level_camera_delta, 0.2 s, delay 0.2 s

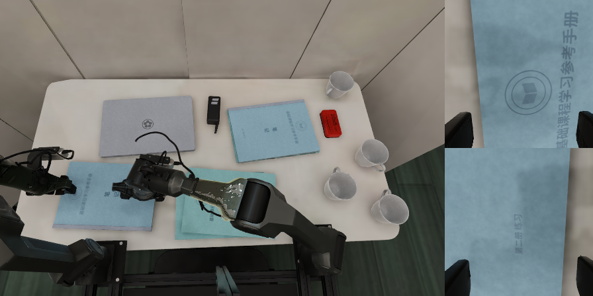R -193 802 181, -21 98 2, 98 21 -2, 67. L -437 803 192, 22 97 1, 97 -22 -2, 68. Camera 864, 5 92 39, 100 -5 0

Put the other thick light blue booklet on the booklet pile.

R499512501500500500499 L501513500500500500499
